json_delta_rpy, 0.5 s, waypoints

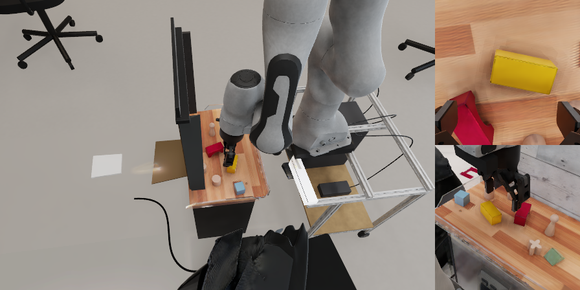R 294 47 59, 11 -2 -99, 15 99 -1, 85. Camera 396 537 819, -8 -57 -82, -99 14 1

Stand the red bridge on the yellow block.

{"arm": {"position": {"x": 17.2, "y": -34.4, "z": 4.7}, "rotation": {"roll": 0.5, "pitch": 0.8, "yaw": 18.4}, "grip": 0.83}}
